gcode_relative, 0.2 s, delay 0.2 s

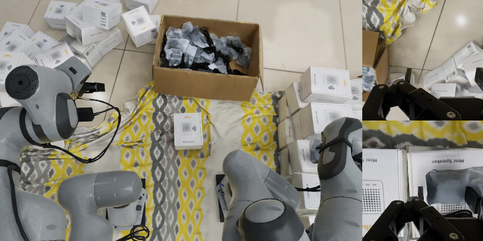R 87 -544 213, 4 10 -99, 99 -10 3, 61. L 343 310 377, 43 2 -90, 0 100 2, 87. Camera -42 -7 1080, 33 -1 -94, -5 -100 -1

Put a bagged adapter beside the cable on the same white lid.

T1 G91 G1 X-0.5 Y-0.2 Z-0.6 A0.0 B0.0 C0.0 S26.6
